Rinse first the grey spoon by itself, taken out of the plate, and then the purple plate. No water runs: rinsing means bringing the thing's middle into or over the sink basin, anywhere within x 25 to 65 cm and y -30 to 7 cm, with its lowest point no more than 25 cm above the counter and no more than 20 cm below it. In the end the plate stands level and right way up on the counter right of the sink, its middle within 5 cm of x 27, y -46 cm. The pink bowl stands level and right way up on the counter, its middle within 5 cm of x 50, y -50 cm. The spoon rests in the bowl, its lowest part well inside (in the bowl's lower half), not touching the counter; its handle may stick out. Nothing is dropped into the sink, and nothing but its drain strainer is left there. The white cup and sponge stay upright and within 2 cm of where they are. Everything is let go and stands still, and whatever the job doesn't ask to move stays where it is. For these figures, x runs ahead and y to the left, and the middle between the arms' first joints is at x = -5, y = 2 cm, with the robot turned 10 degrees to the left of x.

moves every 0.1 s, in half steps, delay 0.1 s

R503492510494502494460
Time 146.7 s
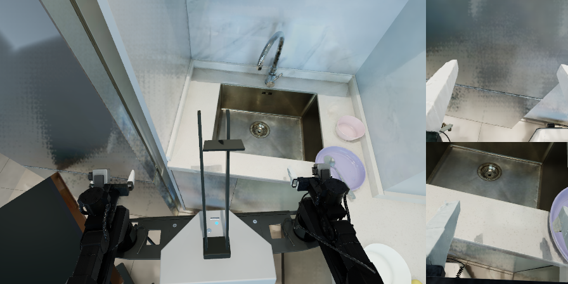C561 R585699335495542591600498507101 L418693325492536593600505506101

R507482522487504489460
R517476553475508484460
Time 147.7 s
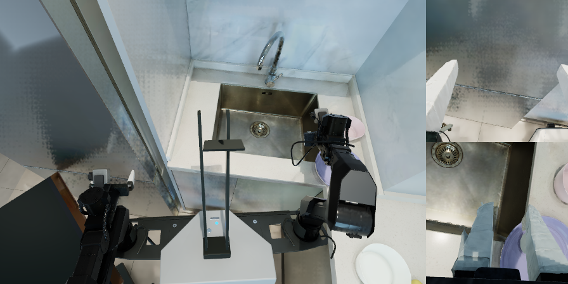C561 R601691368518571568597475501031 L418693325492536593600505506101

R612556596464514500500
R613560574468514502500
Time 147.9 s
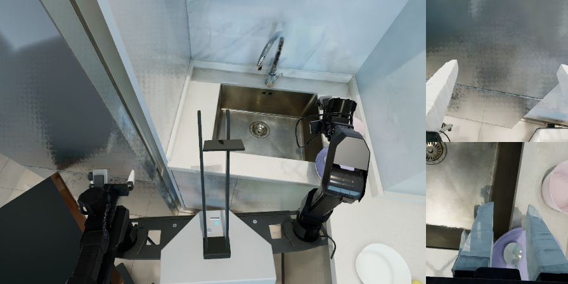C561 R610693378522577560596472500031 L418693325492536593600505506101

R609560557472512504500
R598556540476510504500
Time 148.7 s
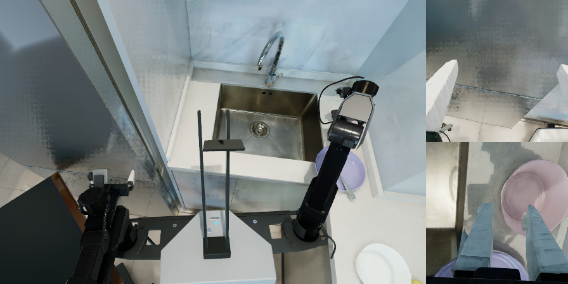C561 R637705390525588539596474497031 L418693325492536593600505506101

hold
hold
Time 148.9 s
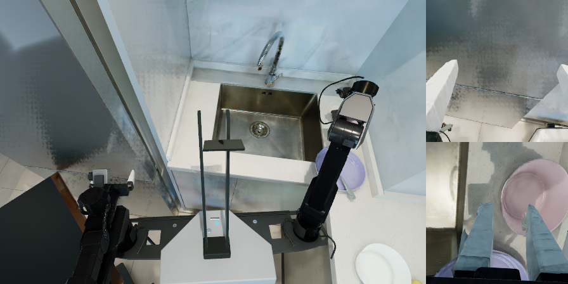C561 R637705390525588539596474497031 L418693325492536593600505506101

hold
hold
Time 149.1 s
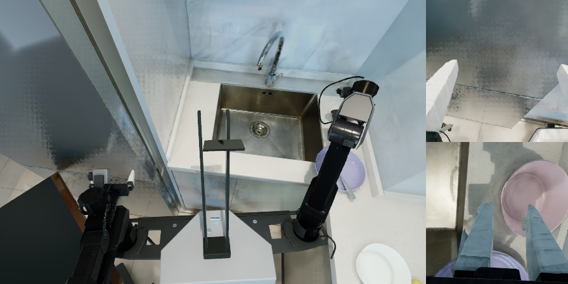C561 R637705390525588540597474497031 L418693325492536593600505506101

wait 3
R502526500
R506552500
R506564498
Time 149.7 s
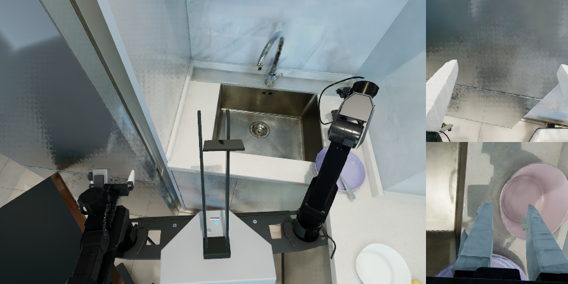C561 R638707391526588541596473497031 L418693325492536593600505506101

R504560498
R504542502
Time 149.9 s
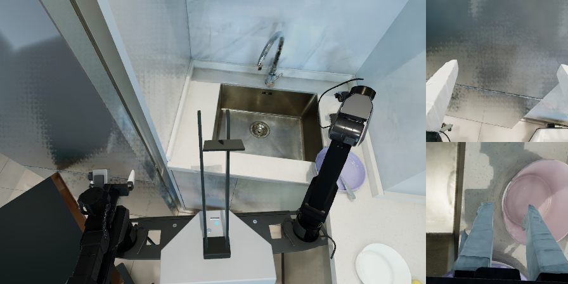C561 R639712391525588541596474497031 L418693325492536593600505506101

R504532500
R504522502
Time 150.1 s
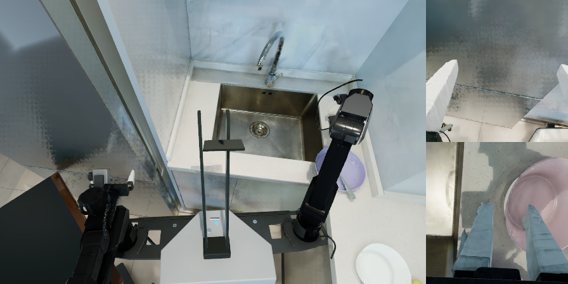C561 R640716391525588540597474497031 L418693325492536593600505506101

R502520500
R500514500
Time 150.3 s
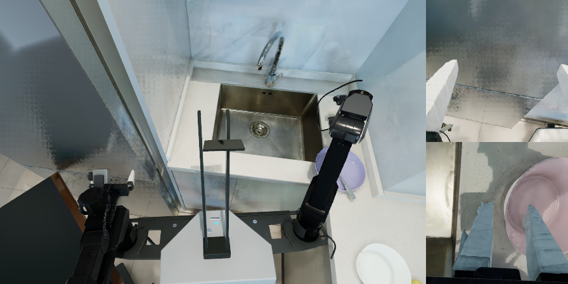C561 R640718391525588540597474497031 L418693325492536593600505506101

R498508500
hold
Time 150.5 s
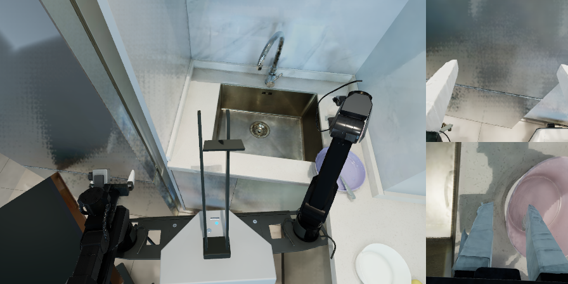C561 R640719391525588540597474497031 L418693325492536593600505506101

hold
hold
R500500500500500498470
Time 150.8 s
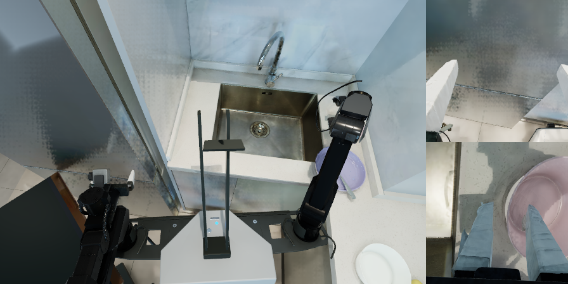C561 R640719391525588540597474497031 L418693325492536593600505506101

R500502500500500500470
R498500500500500500484
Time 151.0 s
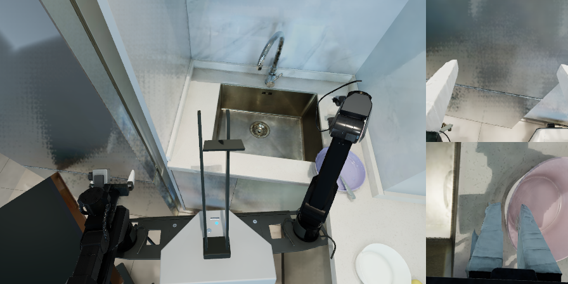C561 R640719391525588540596474497010 L418693325492536593600505506101

hold
hold
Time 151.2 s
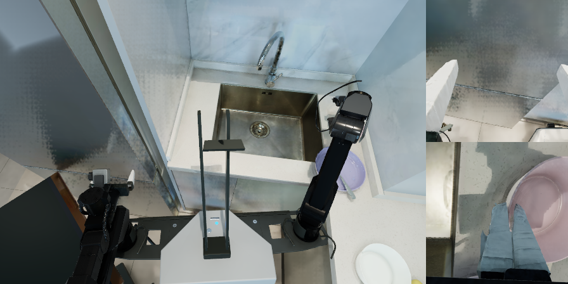C561 R640719391525588540596474497004 L418693325492536593600505506101

hold
R498488502
R498478504
R494474524
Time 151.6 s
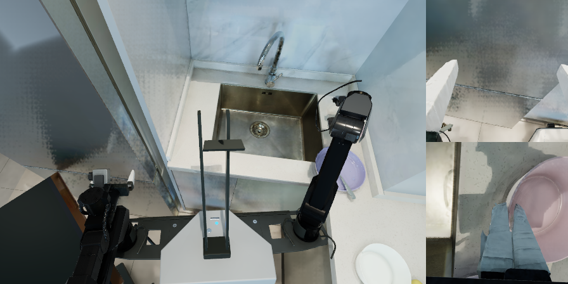C561 R640719391525589539597474497004 L418693325492536593600505506101

R493470548
R488482567
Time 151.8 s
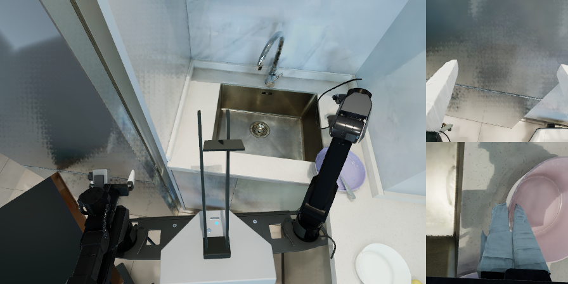C561 R639716393525589539597475496004 L418693325492536593600505506101

R485496573
R486512565
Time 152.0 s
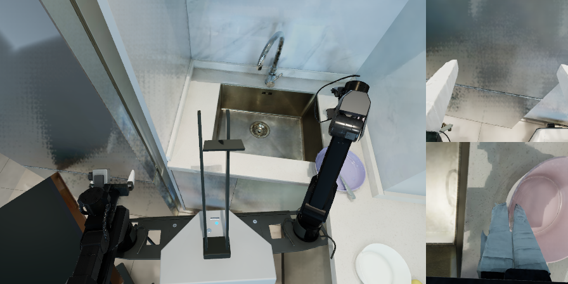C561 R638713400526588540596474496004 L418693325492536593600505506101

R488518557
R494526534
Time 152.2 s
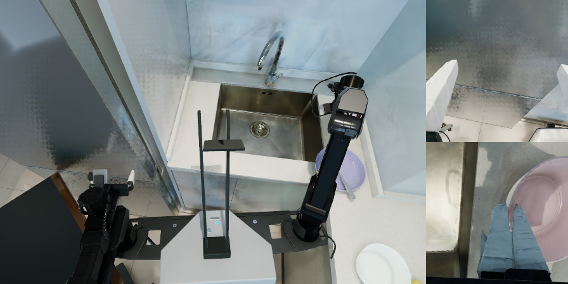C561 R636714406525588540596474496004 L418693325492536593600505506101

R497528520
R502524506
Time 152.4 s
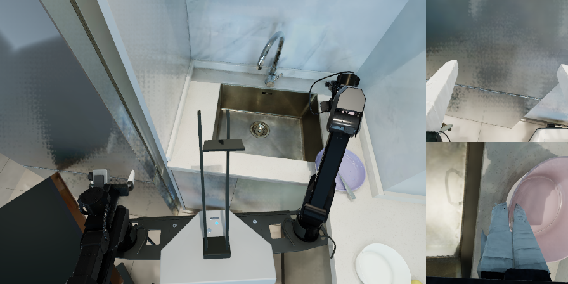C561 R635716409525588540597474497004 L418693325492536593600505506101

R504518504
R504510500
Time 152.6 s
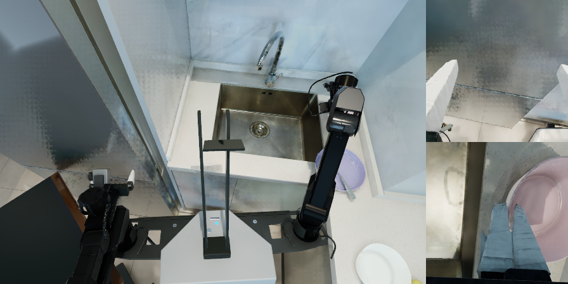C561 R635719410525588540597474497004 L418693325492536593600505506101

R502504500
hold
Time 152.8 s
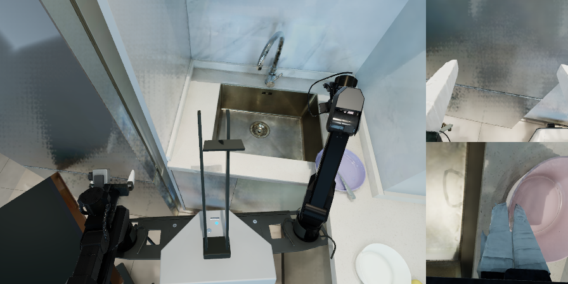C561 R635719410525588540597474497004 L418693325492536593600505506101

hold
R502500498500500500531
R502498500500500500531
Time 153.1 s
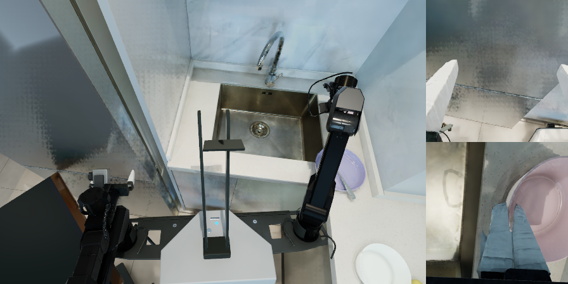C561 R635719410525588540596474497009 L418693325492536593600505506101

R502498500500500500521
hold
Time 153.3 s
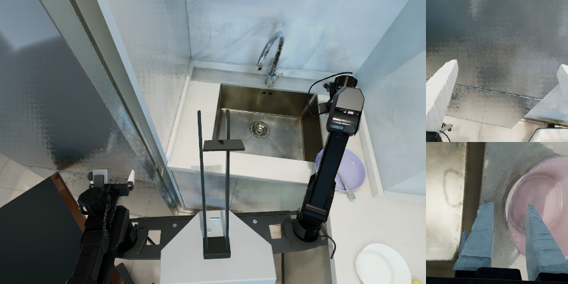C561 R635719410525588540597474497032 L418693325492536593600505506101

hold
hold
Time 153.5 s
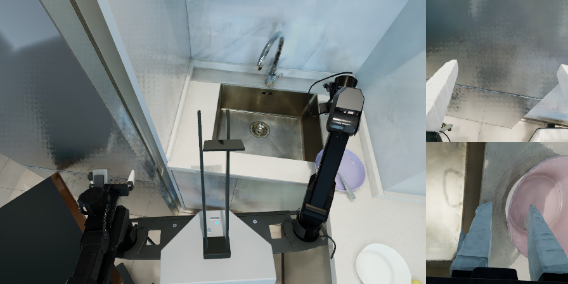C561 R635719410525588540597474497034 L418693325492536593600505506101

R493466486
R484434471
R478420438502496500500
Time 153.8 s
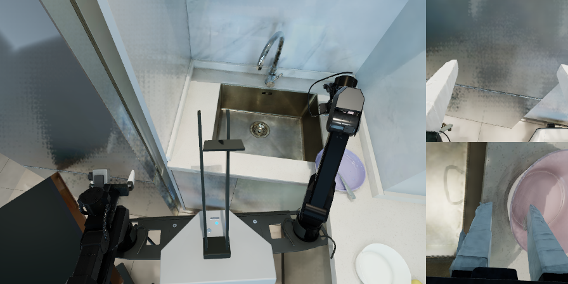C561 R634718408524589538597475497034 L418693325492536593600505506101

R480422412506490502500
R485446385506490504500
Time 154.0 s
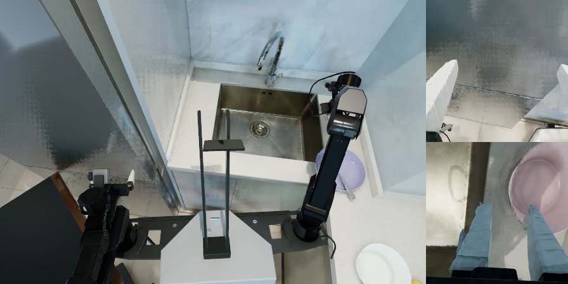C561 R632712402522590539597476500034 L418693325492536593600505506101

R492460379506488504500
R492474375506488504500
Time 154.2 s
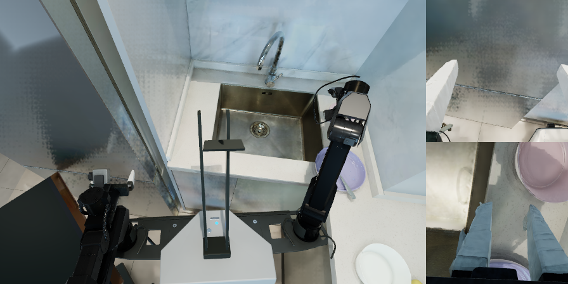C561 R630709390517590540598479504034 L418693325492536593600505506101

R496480375506488504500
R496484375504488504500
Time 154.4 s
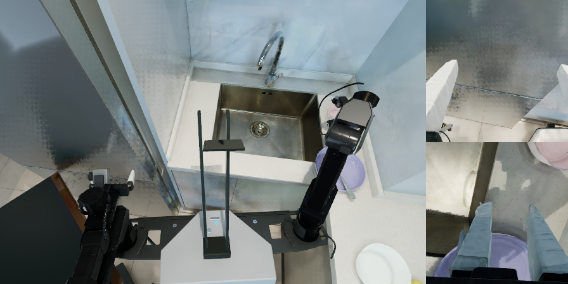C561 R629708378512590542598482510034 L418693325492536593600505506101

R498486376504492504500
R496490373504492506500
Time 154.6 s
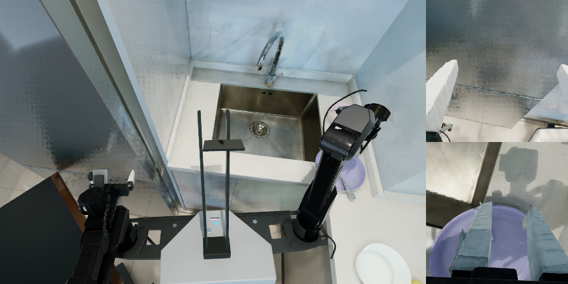C561 R628707366507590544597484516034 L418693325492536593600505506101

R496494371502492506500
R500496380502496506500
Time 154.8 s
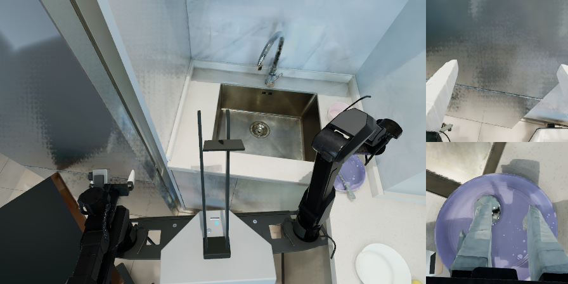C561 R627706354502589545596486523034 L418693325492536593600505506101

R501498390501500508500
R501502416499502510500
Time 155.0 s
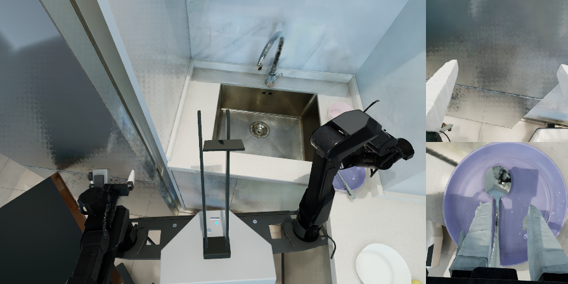C561 R626705343499589545595487528034 L418693325492536593600505506101

R502504438499506510500
R504502470502504506500
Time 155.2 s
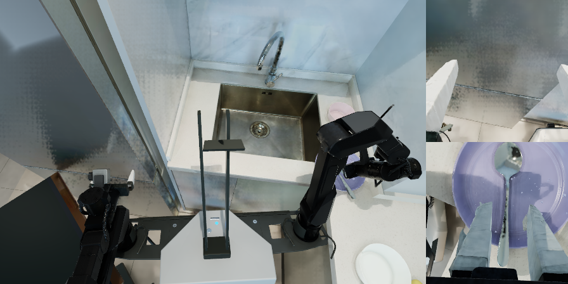C561 R626706335496589545595490529034 L418693325492536593600505506101

R505500488502504504500
hold
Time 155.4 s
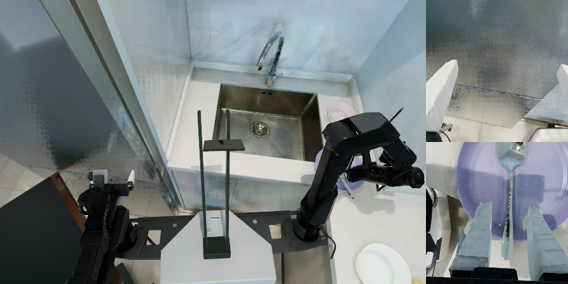C561 R626706333495589545596492527034 L418693325492536593600505506101

hold
hold
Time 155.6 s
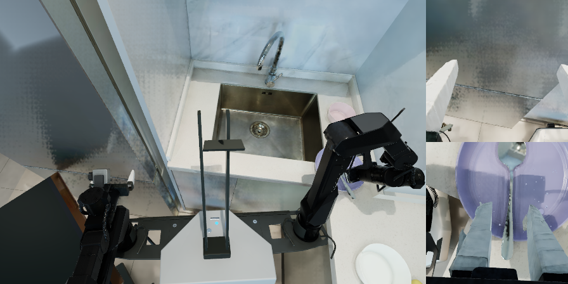C561 R626706332495589545596492527034 L418693325492536593600505506101

hold
hold
R507520492
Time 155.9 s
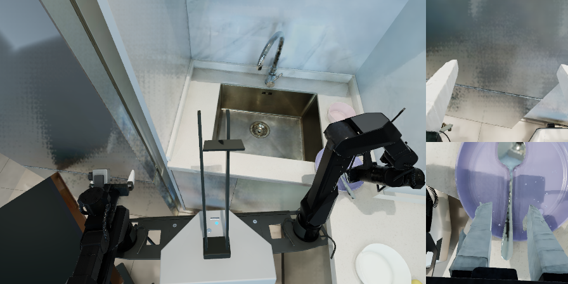C561 R626706333495589545596492527034 L418693325492536593600505506101

R515540483
R516556477
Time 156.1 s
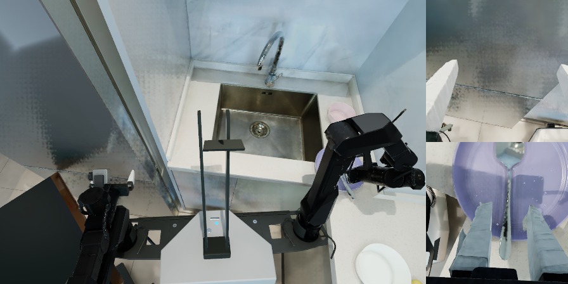C561 R628708332496589546596490528034 L418693325492536593600505506101

R515562479
R507552486
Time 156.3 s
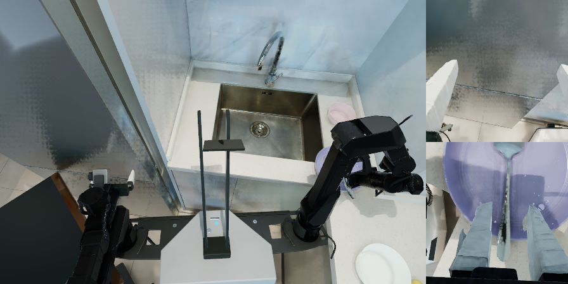C561 R630713330496589546596490528034 L418693325492536593600505506101

R500542494
R498530500
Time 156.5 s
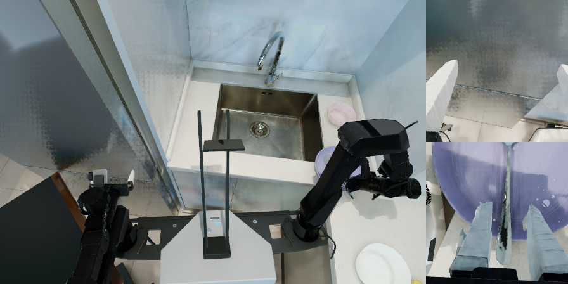C561 R631718328496589545596490527034 L418693325492536593600505506101

R498524502
R498520502
